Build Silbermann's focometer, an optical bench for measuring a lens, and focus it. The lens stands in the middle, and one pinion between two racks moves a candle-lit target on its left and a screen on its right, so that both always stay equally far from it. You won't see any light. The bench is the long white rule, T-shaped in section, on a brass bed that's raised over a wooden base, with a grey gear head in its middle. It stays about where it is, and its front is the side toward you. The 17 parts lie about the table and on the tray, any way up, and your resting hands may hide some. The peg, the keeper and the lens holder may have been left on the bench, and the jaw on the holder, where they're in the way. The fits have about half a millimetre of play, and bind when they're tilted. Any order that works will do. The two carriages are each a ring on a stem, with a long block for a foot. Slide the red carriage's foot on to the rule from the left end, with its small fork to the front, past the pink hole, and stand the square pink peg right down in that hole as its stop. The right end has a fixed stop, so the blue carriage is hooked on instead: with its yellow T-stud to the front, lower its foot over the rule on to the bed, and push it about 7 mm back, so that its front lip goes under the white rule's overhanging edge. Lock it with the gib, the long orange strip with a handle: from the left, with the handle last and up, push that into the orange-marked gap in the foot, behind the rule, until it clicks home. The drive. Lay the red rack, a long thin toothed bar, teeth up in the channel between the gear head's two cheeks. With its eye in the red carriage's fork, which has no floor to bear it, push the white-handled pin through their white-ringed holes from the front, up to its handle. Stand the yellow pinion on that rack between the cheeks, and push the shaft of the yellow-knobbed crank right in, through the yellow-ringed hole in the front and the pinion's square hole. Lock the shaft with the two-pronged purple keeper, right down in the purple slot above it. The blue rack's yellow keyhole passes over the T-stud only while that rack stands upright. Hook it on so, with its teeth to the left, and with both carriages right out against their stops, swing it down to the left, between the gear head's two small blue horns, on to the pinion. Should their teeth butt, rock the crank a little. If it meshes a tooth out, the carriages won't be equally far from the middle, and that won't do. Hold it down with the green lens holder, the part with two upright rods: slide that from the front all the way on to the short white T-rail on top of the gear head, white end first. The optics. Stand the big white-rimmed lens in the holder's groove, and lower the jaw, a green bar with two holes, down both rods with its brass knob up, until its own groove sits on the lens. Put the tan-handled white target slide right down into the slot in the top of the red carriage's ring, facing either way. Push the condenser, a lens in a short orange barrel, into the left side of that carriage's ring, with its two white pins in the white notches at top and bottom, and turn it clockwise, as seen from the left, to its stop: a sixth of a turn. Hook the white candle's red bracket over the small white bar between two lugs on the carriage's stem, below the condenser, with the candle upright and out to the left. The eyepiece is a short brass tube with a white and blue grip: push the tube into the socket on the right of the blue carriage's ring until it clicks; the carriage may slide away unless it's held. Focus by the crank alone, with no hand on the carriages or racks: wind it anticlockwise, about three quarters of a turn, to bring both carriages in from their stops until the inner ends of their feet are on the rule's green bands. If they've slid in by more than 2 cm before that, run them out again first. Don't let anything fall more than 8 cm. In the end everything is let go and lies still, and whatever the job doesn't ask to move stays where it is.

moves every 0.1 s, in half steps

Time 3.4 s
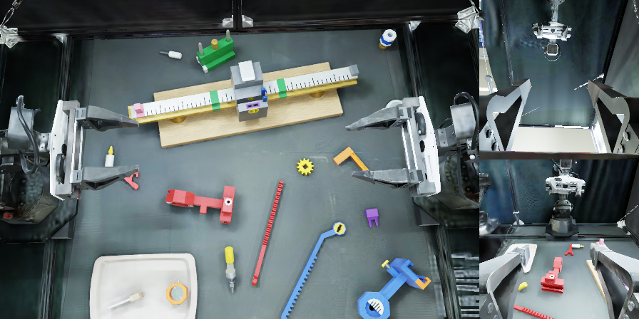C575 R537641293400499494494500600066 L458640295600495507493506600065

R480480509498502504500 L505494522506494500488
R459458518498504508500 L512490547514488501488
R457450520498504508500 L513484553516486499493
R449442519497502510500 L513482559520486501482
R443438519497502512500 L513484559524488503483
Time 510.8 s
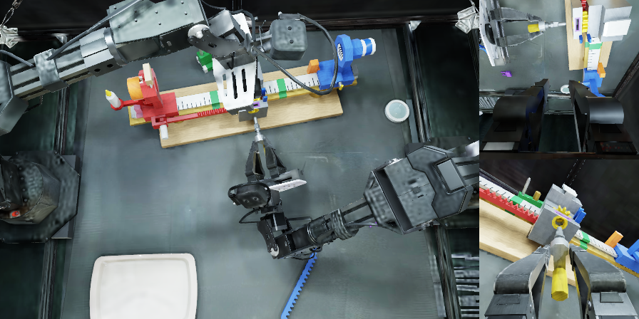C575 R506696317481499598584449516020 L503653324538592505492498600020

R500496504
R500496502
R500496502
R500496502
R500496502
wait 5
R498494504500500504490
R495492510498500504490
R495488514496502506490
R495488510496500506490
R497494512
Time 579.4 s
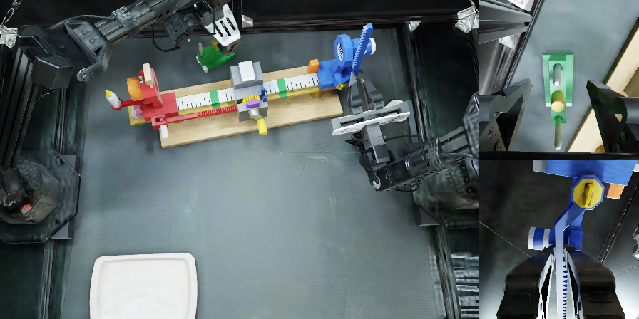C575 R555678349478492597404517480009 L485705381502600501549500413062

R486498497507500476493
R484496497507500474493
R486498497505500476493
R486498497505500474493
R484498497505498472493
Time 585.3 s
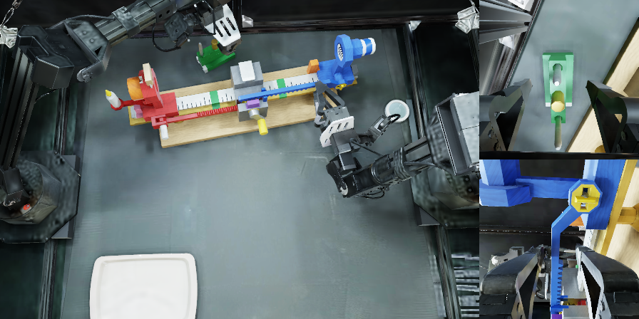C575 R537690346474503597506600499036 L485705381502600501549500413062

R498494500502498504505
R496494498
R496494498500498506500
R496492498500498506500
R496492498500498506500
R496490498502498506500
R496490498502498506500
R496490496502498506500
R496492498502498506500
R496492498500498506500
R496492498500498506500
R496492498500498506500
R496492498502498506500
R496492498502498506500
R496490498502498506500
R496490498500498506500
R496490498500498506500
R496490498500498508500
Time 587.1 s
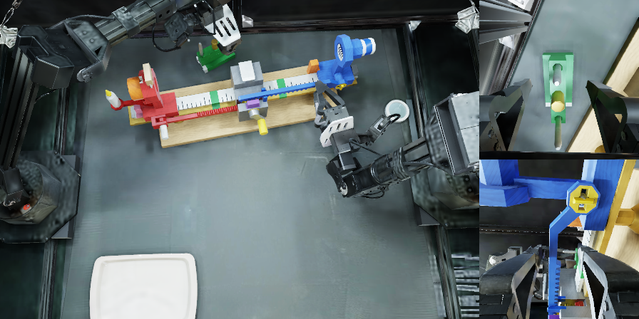C575 R537690346474503597507600499038 L485705381502600501549500413062

R496490498500498508500
R496490498500498508500
R496490498502498508500
R496490498502498508500
R496490498500498508500
R496490498500498508500
R496490498500498508500
R496490498500498508500
R496490498500498508500
R496490498500498508500
R496490498502498508500
R496490498502498508500 L500506496498500502500
R496490498500498508500 L500510494
R496490498500498508500 L498516492496502504500
R496490498500498508500 L503516490
R496490498500498508500 L498518494
R496490498500498508500 L500520496
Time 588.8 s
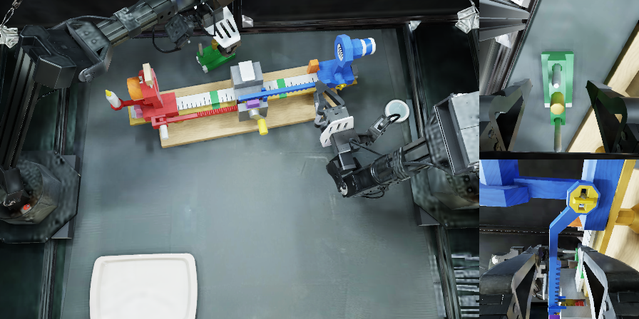C575 R537690346474503597507600499038 L485707381501600500549499413062

R496490498500498508500 L498522494
R496490498502498508500 L498522496
R496490498502498508500 L498524494
R496490498502498508500 L498520496
R496490498500498508500 L496522496
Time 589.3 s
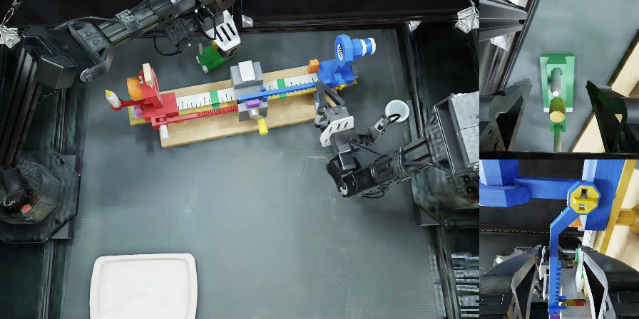C575 R537690346474503597507600499038 L485710381501600500549499413062

R496490498500498506500 L498524496
R496490498500498508500 L496522498
R496490496500498508500 L498524496
R496490498500498508500 L496524496
R496490498500498508500 L496522496
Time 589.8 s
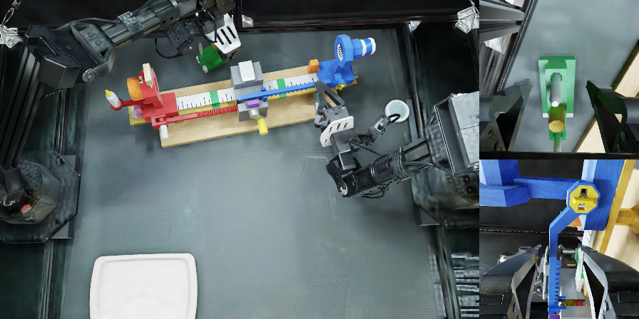C575 R537690346474503597507600499038 L485713381501600500549499413062

R496490498500498508500 L496524496
R496490496502498508500 L498524496
R496490498502498508500 L496526496
R496490498500498508500 L498522494
R496490498500498506500 L496520494
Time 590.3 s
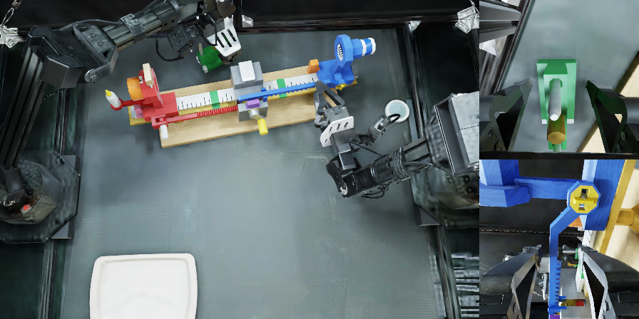C575 R537690346474503597507600499038 L485716381501600500549499413062

R496490498500498506500 L496518494
R496492496500498506500 L498516494
R496490498502498508500 L498514496
R496490498502498508500 L498510498
R496490498500498508500 L498508498
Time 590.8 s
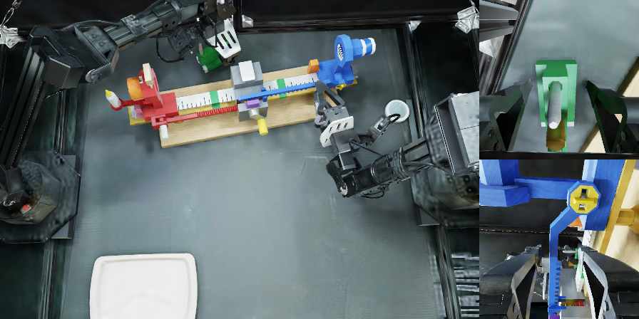C575 R537690346474503597507600499038 L485717381501600499549499413062

R496490498500498508500 L500506496
R496490498500498508500 L498504498
R496490498500498508500 L498506498
R496490498500498508500 L498506498
R496490496502498508500 L498504498
R496490496502498508500 L498504498
R496490498500498508500 L498506498
R496492498500498508500 L498506498
R496490498500498508500 L498506498
R496490498500498508500 L498506498
R496490498500498508500 L498504498
R496490498500498508500 L498506498
R496490498500498508500 L500506498
R496490498500498508500 L500504496
R496490498502498508500 L500504496
R496490498502498508500 L500504496
R496490498500498508500 L498504500
R496490498500498506500 L498504498
R496490498500498508500 L500504496
R496490498500498508500 L498504500
R496490498500498508500 L500504496
R496490498502498508500 L498504498
R496490498502498508500 L500504498
R496490498500498508500 L498504498
R496490496500498506500 L500504496
R498490498500498506500 L500504498500500502460
R496490498500498508500 L498504498500500502460
R496490498502498508500 L500504498500500500460
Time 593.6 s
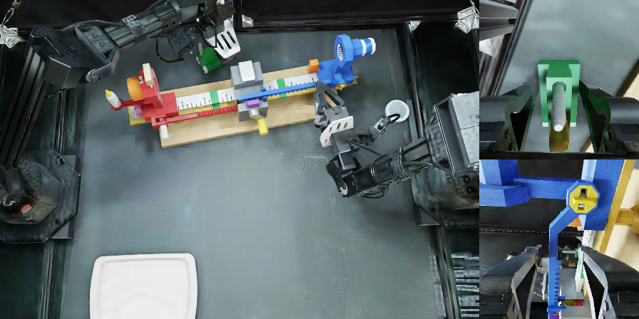C575 R537690346474503597507600499038 L485718381500600499549500413044

R496490498502498508500 L500504500500500500460
R496490498500498508500 L502502498500500500460
R496490498500498508500 L500504496498500500460
R496490498500498508500
R496490498500498508500
R496490498500498508500 L502502498
R496490496502498506500
R496490498502498508500 L502504496
R496490498500498508500 L502504496
R496490498500498506500
R496490498500498508500 L502504496
R496490496502498508500 L502502498
R496490498502498508500 L500504498
R496490498500498508500 L500504498
R496490498500498508500 L500504498
R496490498500498508500 L502504498
R496490498502498506500
R496490498500498508500 L502504498
R498490498500498508500 L500504498
R496490498500498508500
R496490498500498508500
R496490498500498508500
R496490498502498508500
R496490498502498508500
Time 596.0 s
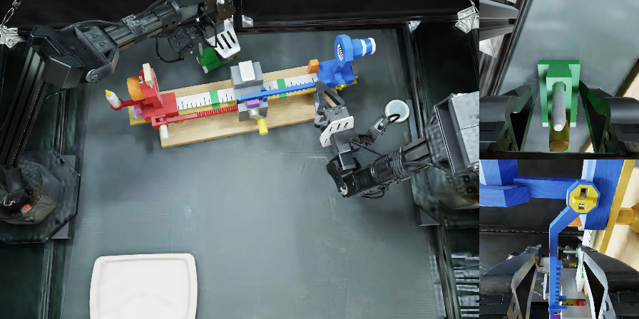C575 R537690346474503597506600499038 L485718381500600499549499413044

R496490498502498506500
R498492498
R498492498
R498492498
R499486482500500508500 L502474494502502500490
R502482466499498510500 L507444488
R498482468499496510500 L507444490
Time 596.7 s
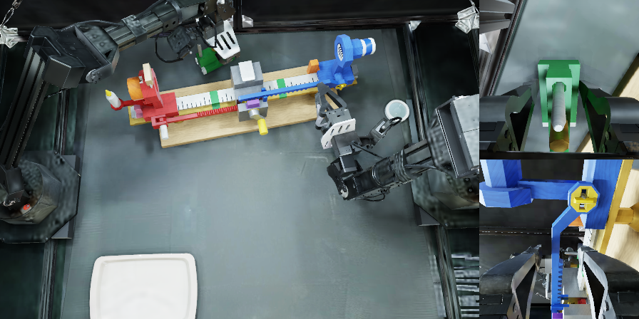C575 R537689344475503597505600499038 L484717379498600497549498413044

R490484455500494504500 L505424490504504496490
R487486445502494498500 L498404494506504494490
R465484432503488490514 L495390486506510494490
R446480427505484486514 L493392476504516496490
R455480448503486490507 L497416478504514496490
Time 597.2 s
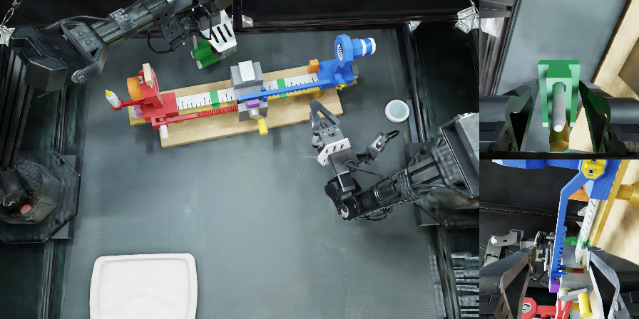C575 R532688333469503595515599501051 L483704376498600497543498410044

R450478453505486490510 L503422476504518496490
R440474451507484486510 L509418474506524496490
R437472449507482486506 L511416477506524496490
R435472445507482484505 L514408471506530494490
R433468443507482484505 L514398465506536494490
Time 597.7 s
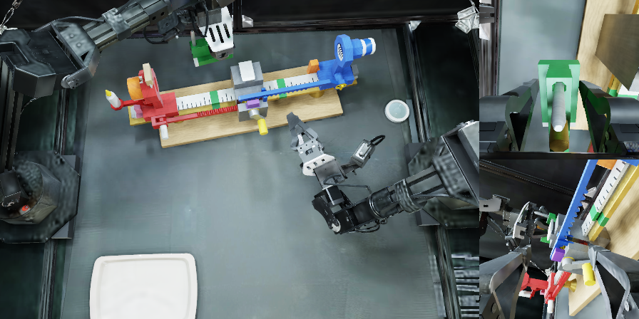C575 R521685324461504592532594510063 L484693369497600496525497403044

R450472453504486492500 L509416474506526494490
R464478464502488498500 L507414472506526494490
R470482468502490498500 L506408466506532494490
R475484475500492500500 L503418472506526494490
R483486479500492504500 L504414470506528494490
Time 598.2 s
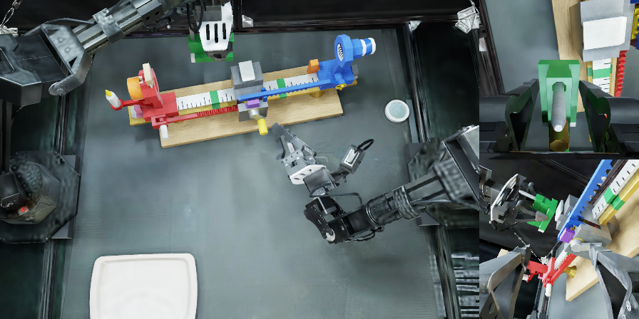C575 R515683319457504590539591514064 L486682362497600496503496400044

R489490485500494506500 L502410464504532494490
R491490486500496506500 L499418472506524494490
R491490488500496506500 L498416468506526494490
R491490488500496506500 L496412460504534494490
R493490488500496506500 L496422468506526494490
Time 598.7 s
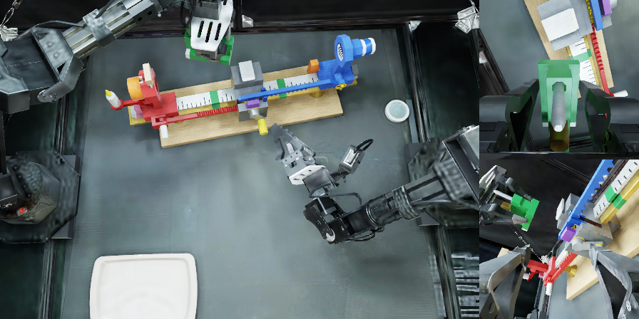C575 R515683319456504590539591514064 L486670354497600496480496402044

R493490488500496506500 L496420466506528492490
R493490488500496506500 L492418458504534494490
R493490488500496506500 L498424456504540494490
R493490488500496506500 L506438456504542494490
R493490488500496506500 L520478465504542496490
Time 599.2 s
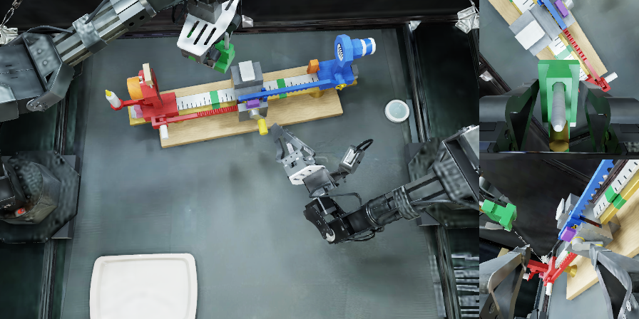C575 R515683319456504590539591514064 L486661345497600496452495412044

R493490488500496506500 L530510469502542498490
R493490488500496506500 L535520474502542498490
R493490488500496506500 L537528474502542498490
R493490488500496504500 L537524474504542496490
R493490488500496506500 L537522472504542496490
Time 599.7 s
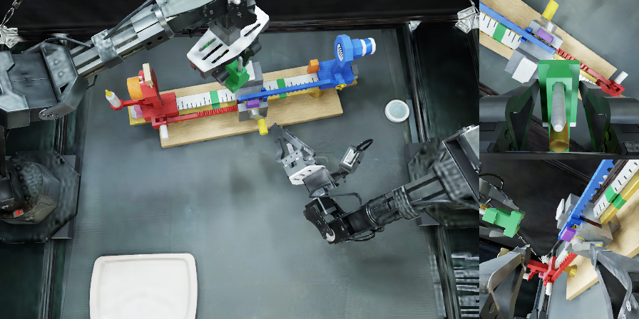C575 R515683319456504590539591515064 L493667338497600497426496433044

R493490488500496506500 L536524470504542496490
R493490488498496506500 L533526472504542496490
R493490488500496506500 L533528472504542496490
R493490488498496506500 L532532470502542498490
R493490488498496506500 L530534469502542500490
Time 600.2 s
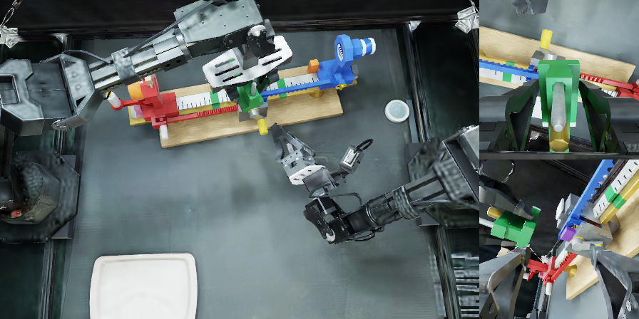C575 R515683319456504590539591514064 L501674330498600498408497461044

R493490488500496506500 L528532469502540498490
R493490490500496506500 L519518481504524498490
R493490488500496506500 L510518491502516500490
R493490488500496506500 L504524498502514502490
R493490488500496506500 L502522502502512500490
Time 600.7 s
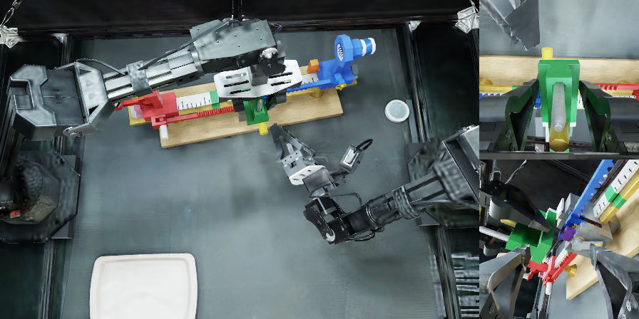C575 R515683319456504590539591514064 L504681326497600498402497479044

R493490488498496506500 L500516508504508498490
R493490490500496506500 L497510512
R493490490500496506500 L497504518
R493490488500496506500 L497502520
R495490490500498506500 L497500520
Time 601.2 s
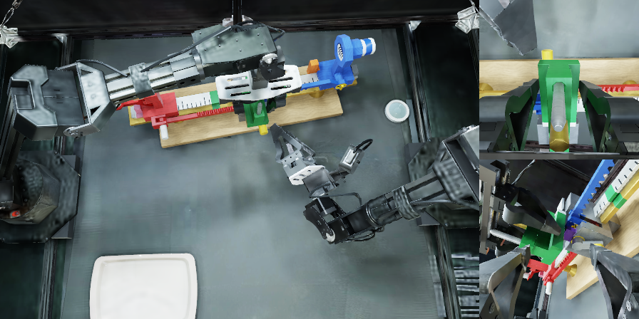C575 R515683319456504590539591515064 L504684327498600498402497483044

R495490490500498506500 L495502520
R493490488500496506500 L497496516
R493492488498496506500 L501492512504500496490
R493490488498496506500 L501490510
R493490490500496506500 L499490510
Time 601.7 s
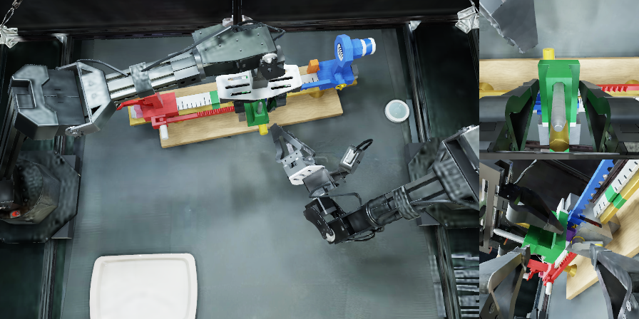C575 R515683319456504590539591515064 L505685327498600498401498483044

R493490490500496506500 L497490510
R493490488498496506500 L498490508
R493490488500496506500 L498488508
R493490488500496506500 L498488508
R495490490500498506500 L498488508
R493490488500496506500 L498486508
R493490490498496506500 L498486508
R493490490498496506500 L498486508
R493490488500496506500 L498488508
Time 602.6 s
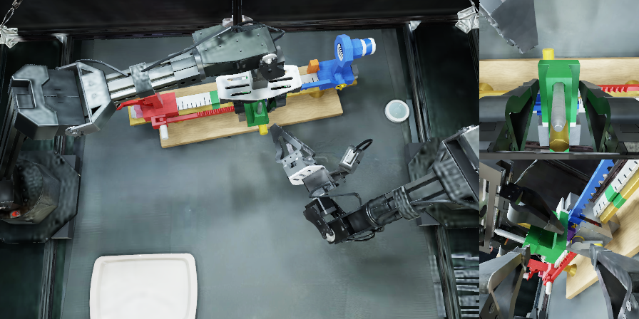C575 R515683319456505590539591514064 L505685327498600498401498483044

R493488488500496506500 L498486508
R493488488500496506500 L498486508
R493490490500498506500 L497486510
R495490488500498506500 L498486508
R495490490500496506500 L498486508
R493490490500496506500 L498486508
R493490488500496506500 L498486508
R493490488500496506500 L498488508
R493490488500496506500 L500488506
R493490488500496506500 L500488506
R493490488500496506500 L500488504
R493490488500496506500 L500488504
R495490490500496506500 L500490504
R495490490500496506500 L500490504
R495490490500496506500 L500484504
R495492488498496506500 L498480502
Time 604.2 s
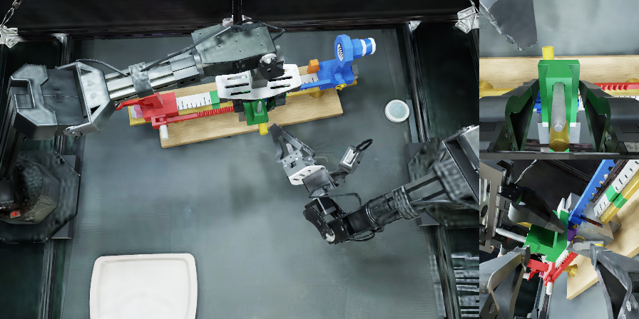C575 R515683319456504590539591515064 L504685328498600499401498483044

R495492490498498506500 L500484508
R495492490 L499486514502496496490
R494492492 L501488514
R494492492 L501490514
R494492492 L501494514502496494490
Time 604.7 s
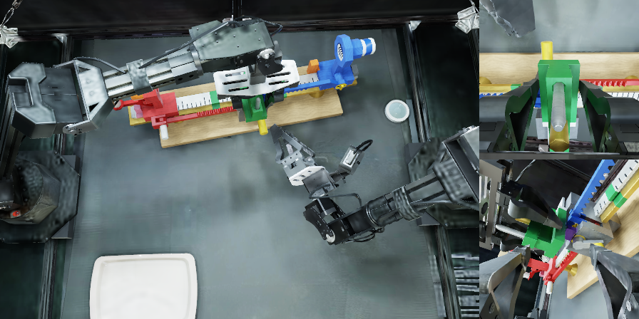C575 R515683319456504590538591514064 L504684330498600499402498482044

R494492492 L503496510
R494492492 L502500506500498498490
R494492494 L502500504
R496492494 L502502502
R498494498
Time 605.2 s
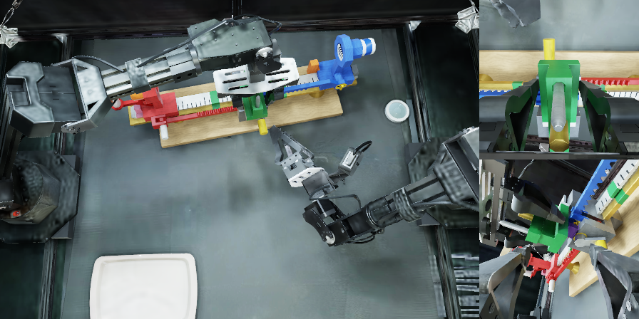C575 R514683318455504589537592514064 L504684331500600500402500481044

R500494500
R498494500
R498494500
R498494500
R498494500
R498494500
R498494500
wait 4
L500500494500502500490
L499498490502504500490
L498502494
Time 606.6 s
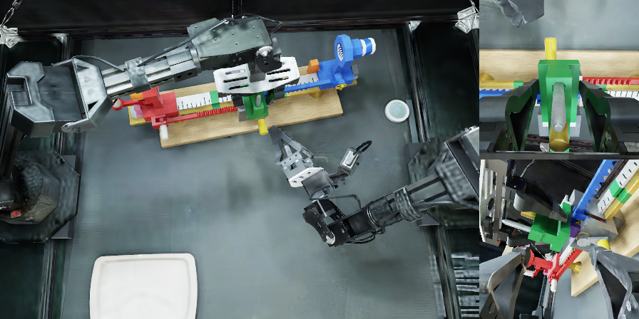C575 R514682318455504589536592514064 L504684331500600500402500481044

L498506496
L498504496
L496502494
L498500492
L498500492
L498500492
L496500494
L498500492
L498498494
L496498494
L498498494
L498498494
L498498494
L498500492
L498500492
L498498494
L498498492
L498498494
L498500492
L498498494
L498498494
L498498494
L498500492
L498498494
L498498494
L498500494
L498496492
L497490490500500500490
L498494494
L498500496
L498500496
L496498496
L498498494
L498500494
L498500494
L498498494
L498498496
L498498496
L496498496
L496498496
L498498496
L496500496
L496498496
L498498494
L498498496
L496498496
L498498496
L498498496
L498498496
L496498496
L498498496
L498498496
L498498496
L496500496
L498498496
L496494494
L492486496498500500490
L492486496
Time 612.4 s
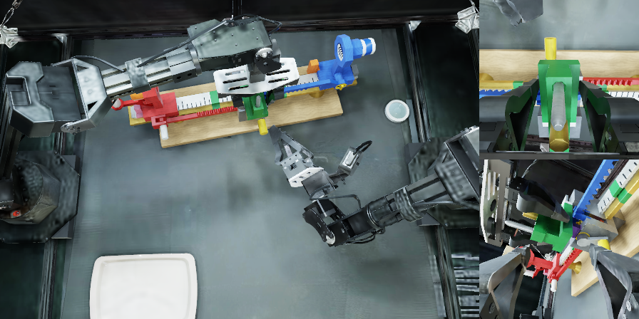C575 R514682318455504589536592514064 L504685331500600500402500481044

L494488496
L496492498
L498494502
L498498506
L497500510
L495498514
L495498520
L495498526
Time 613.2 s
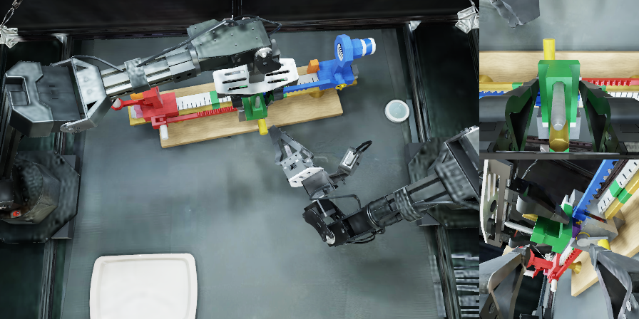C575 R514682318455504589536592514064 L504685331500600500402500482044

L495498526
L494498532
L494500530
L497500524
L497500526
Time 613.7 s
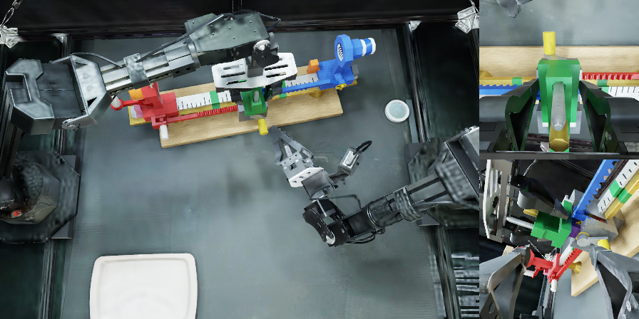C575 R514682318455504589536592514064 L503685334501600499402500482044

L494500532
L494500532
L494500536
L494500538
L492502538
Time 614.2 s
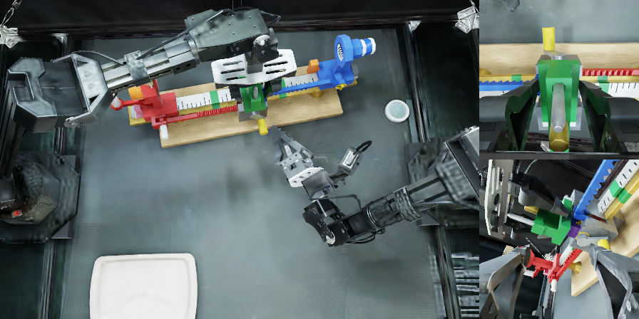C575 R514682318455504589536592514064 L503684335500600499401500483044

L492502542
L492502544
L492502546502494500490
L492500548502494500490
L500500500500500500490
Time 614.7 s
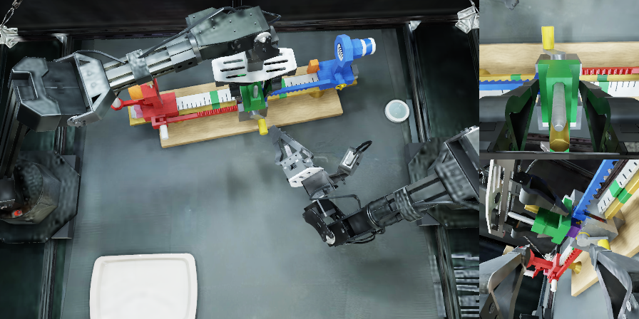C575 R514682318455504589536592514064 L503684336499600498401499483044

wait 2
L500498504
hold
L498492506
L498488506502496498490
L499494510
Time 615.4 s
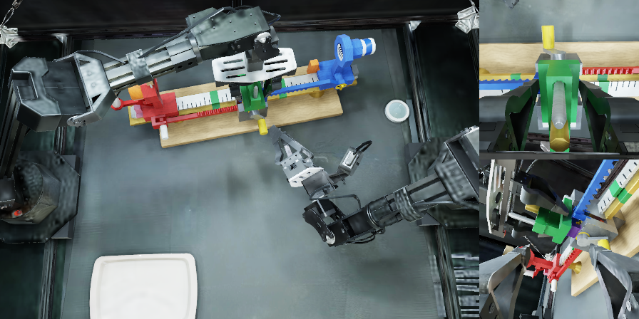C575 R514682318455504589536592514064 L503685336499600498402499483044

L499498514502496500490
L499502516
L499500522
L499500526
L499500524
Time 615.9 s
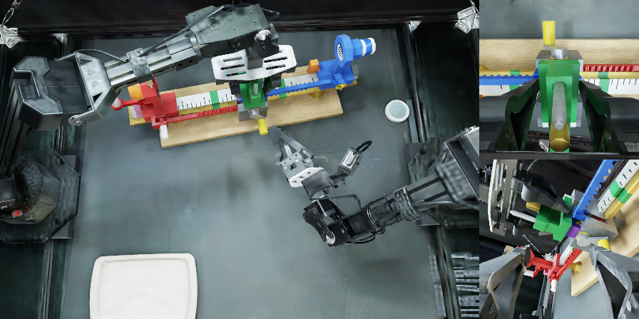C575 R514682318455504589536592514064 L503685338499600498402499482044

L497500526
L497500524
L499498522
L499500524
L497500526
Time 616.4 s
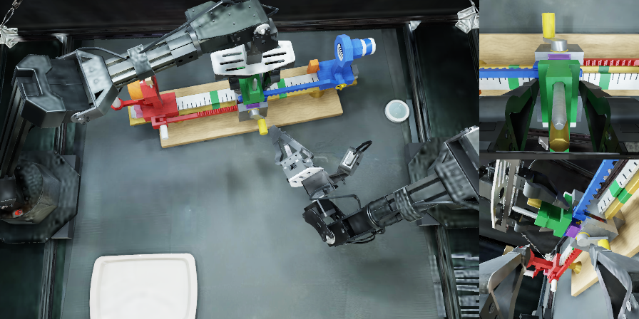C575 R514682318455504589536592514064 L502685340499600498402499482044

L497498528
L494500534
L494500538
L496498538
L494498540502496498490
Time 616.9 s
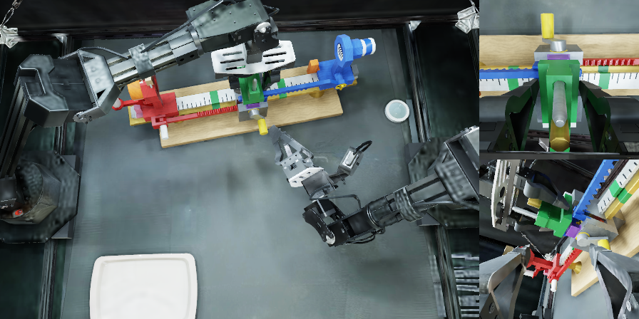C575 R514682318455504589536592514064 L502685340498600497402498483044

L494498540504494498490
L494498540504494496490
L494498540504494496490
L494498540504494498490
L494498540504494498490
L494498540504494496490
L494498540504496496490
L494498540504494496490
L494498540504494498490
L494498540504494496490
L494500540504494498490
L494494540502494496490
L492492540500494494490
L494496540500494494490
L494500540502494496490
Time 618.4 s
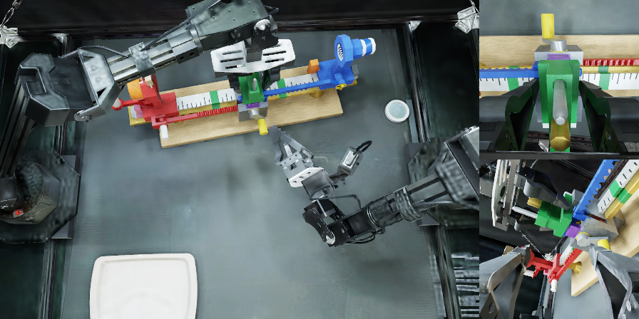C575 R514682318455504589536592514064 L502685341499600496402498482044

L494500538504494496490
L497500526
L497498522
L497498520
L497498520
L499498520
L497498522
L497498522
L497498522
L497498520
L497500516502498498490
L499500510
L499498510502498498522
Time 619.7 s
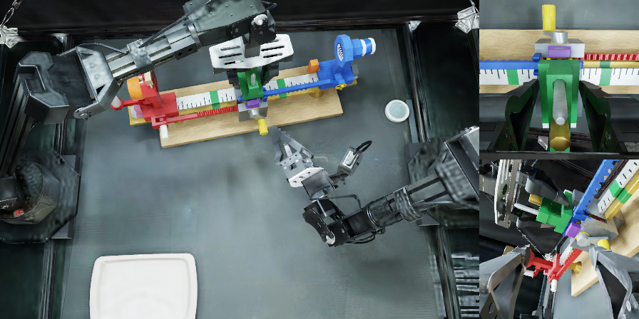C575 R514682318455504589536592514064 L502685342500600496402499481044

L497500512500498500522
L497500512500498500519
L498500508
L500500506
L500500504
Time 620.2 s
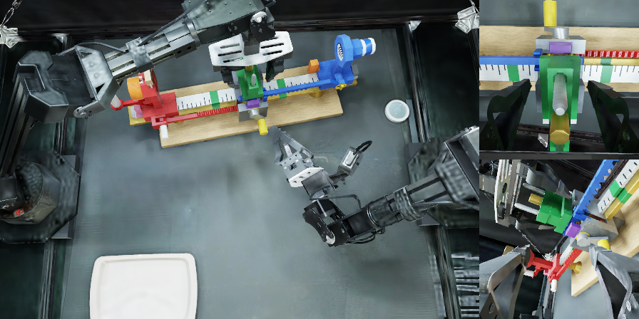C575 R514682318455504589536592514064 L502684344500600497402500480064

L500502504
L500502504
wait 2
L500502504
L500502504
L498504504
L500506502
L500506502
L500506502
L500506502
L500506502
L500504502
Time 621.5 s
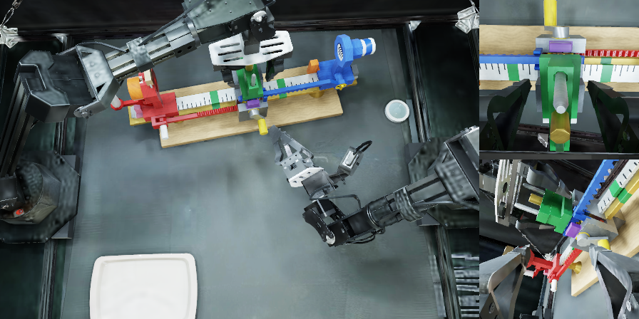C575 R514682318455504589536592514064 L502684344500600497402500480064

hold
hold
hold
hold
R505476486
R508448468
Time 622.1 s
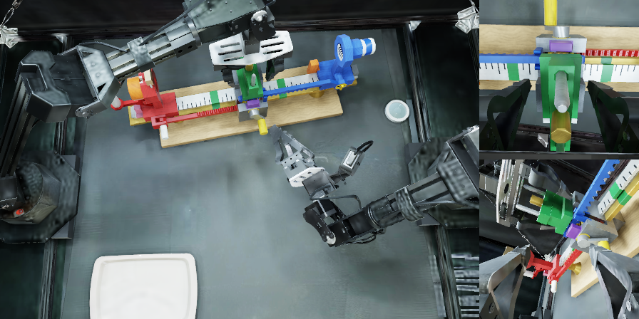C575 R515680317456504590537592514064 L502684344500600497402499480064

R506442464
R512444467496502504500
R517446473492506504500
R526468497484514505500
R533492520476522505500
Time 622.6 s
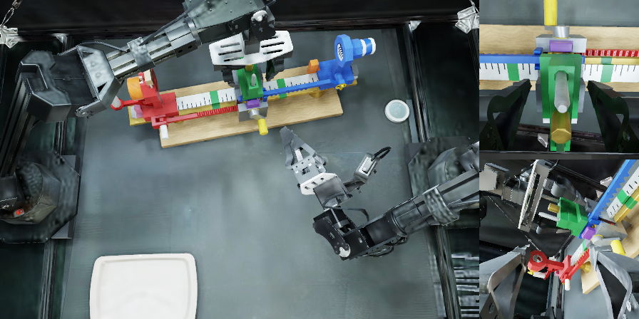C575 R519670313460509591536593507064 L502684344500600496402499480064

R538518538472526505500
R544532550470530504500
R544538550470532508500
R546540546470532508500
R546540540470532508500
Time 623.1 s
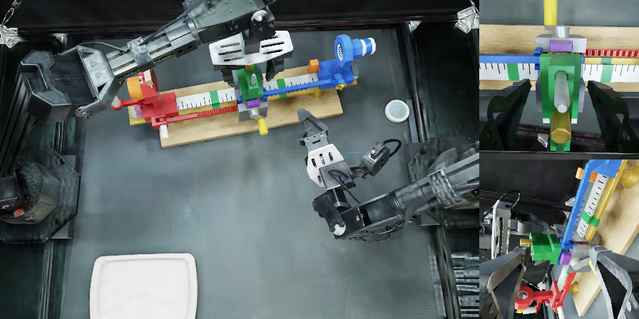C575 R528677322480529594529593478064 L502684344500600496402499480064

R548540536469532510500
R550538537471534511500
R552536539473534511500
R558536543476536509500
R562534545478538507500
